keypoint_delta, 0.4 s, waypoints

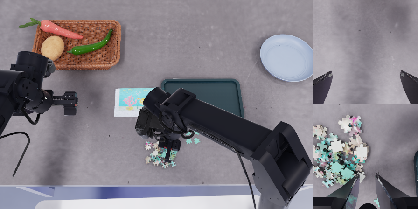R 53 814 251, -3 100 -2, 21 3 98, 20. L -275 709 308, 0 97 24, 100 0 2, 87. Camera 848, 1 91 41, 100 -1 0

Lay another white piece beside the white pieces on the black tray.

R473498499499501502494501494 L500500500505500500496500500
